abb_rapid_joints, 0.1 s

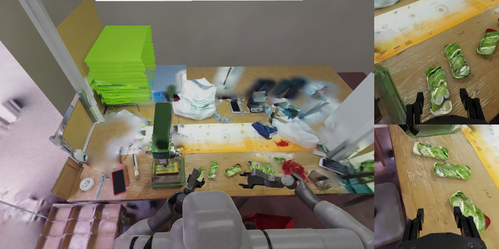R joints 30 92 -62 -104 46 -16 41, 347 -267 132, 32 74 -59, 95 -27 17, 51. L joints -7 30 50 -128 -50 43 44, 379 -7 113, 73 -41 -54, -49 -87 0, 63. Camera -48 79 1173, 62 -3 -78, -4 -100 0
T_ROB_R: MoveAbsJ [29.9,92.5,-62.2,-103.6,46.0,-15.6,41.1], vmax, fine, tool0;
T_ROB_R: g_MoveTo 50.7;
T_ROB_L: MoveAbsJ [-7.3,30.2,49.7,-128.3,-50.0,43.4,43.9], vmax, fine, tool0;
T_ROB_L: g_MoveTo 63.1;

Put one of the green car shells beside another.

Stop;
